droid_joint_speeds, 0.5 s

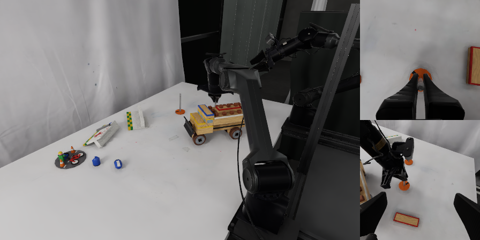R joints -17 40 -33 39 46 -58, 228 -267 256, 80 22 -55, 33 -94 11, 100. L joints -47 140 -127 -18 56 34, 356 -180 97, 13 -48 -87, -97 -26 0, 7. Camera -47 715 497, 50 -73 -47, -83 -56 0

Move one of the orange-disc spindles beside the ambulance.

[0.00, 0.00, 0.00, 0.00, 0.00, 0.00, 0.00, 0.00, 0.00, 0.01, 0.00, -0.01, 0.00, 1.00]
